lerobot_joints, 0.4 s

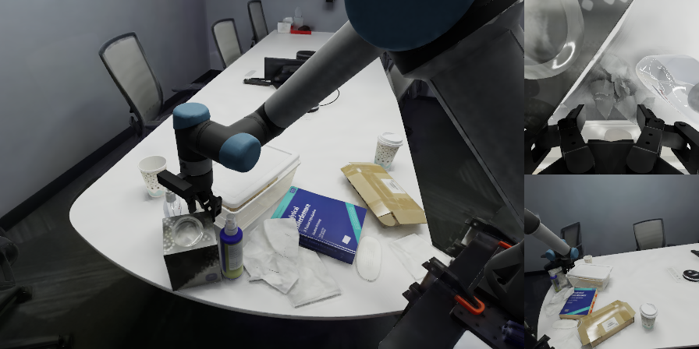R joints -164 -43 91 -140 -90 -88, 614 321 76, 3 1 -100, 97 24 3, 60. Camera 87 563 619, 62 -53 -59, -63 -77 3
{"j1.pos": -163.5, "j2.pos": -42.6, "j3.pos": 91.1, "j4.pos": -140.2, "j5.pos": -90.1, "j6.pos": -87.6, "grip.pos": 70}

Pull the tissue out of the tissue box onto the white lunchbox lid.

{"j1.pos": -163.5, "j2.pos": -41.0, "j3.pos": 91.1, "j4.pos": -141.7, "j5.pos": -90.1, "j6.pos": -87.6, "grip.pos": 70}
